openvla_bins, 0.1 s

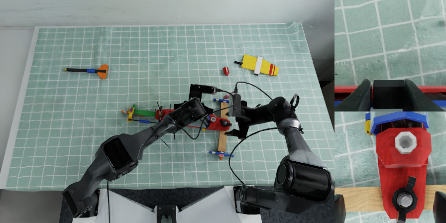R 237 48 869, -49 25 83, 14 -92 36, 74. L 104 -11 900, 10 -1 99, 99 13 -10, 26. Camera 928, 0 -36 -93

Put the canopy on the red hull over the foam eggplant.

128 128 128 128 128 128 185 128 128 130 126 128 128 58
